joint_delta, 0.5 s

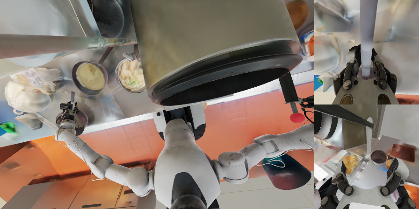R joints -102 -33 158 -91 16 -48 79, 353 -549 402, 84 48 -27, 49 -87 -1, 121. L joints -112 25 100 -49 74 -49 -12, 425 700 84, 56 5 -83, -48 -80 -37, 23. Camera 641 -74 956, -39 18 -90, -28 -96 -7

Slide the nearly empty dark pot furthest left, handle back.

L404601469466410668203477
